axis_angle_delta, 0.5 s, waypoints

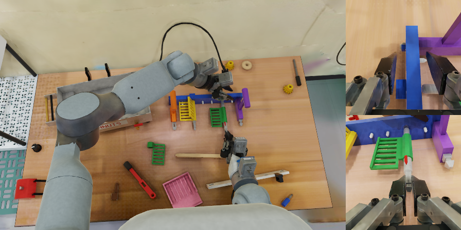R 401 -193 34, 86 2 -50, -1 -100 -6, 8. L 548 -228 53, -1 -71 -71, -100 0 1, 37. Camera 101 26 965, 38 -2 -92, -6 -100 0

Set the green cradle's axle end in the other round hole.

right position: 0.0 0.0 0.1; rotation: 0.74 0.17 0.65 0.1; gripper: 0.0
left position: 0.2 0.0 -0.2; rotation: -0.02 -0.77 -0.63 0.1; gripper: 0.0
